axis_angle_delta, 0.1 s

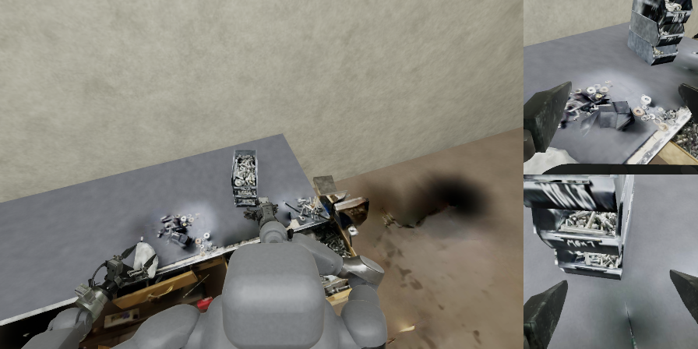R 543 52 131, 77 22 -60, 27 -96 0, 88. L 295 453 212, 89 -38 -25, -39 -92 4, 88. Camera -95 11 1166, 62 2 -79, 2 -100 -1

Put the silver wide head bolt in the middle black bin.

done
